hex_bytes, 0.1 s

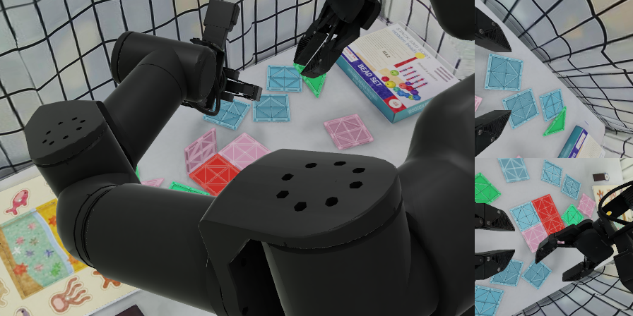R 117 685 780, -51 84 -18, -31 2 95, 29. L -13 775 811, 21 74 64, 95 0 -31, 87. Camera 872, 0 77 64, 100 0 0

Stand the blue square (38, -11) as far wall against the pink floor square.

800800800800800800B7B7C67E186F7CA7D983B2EF
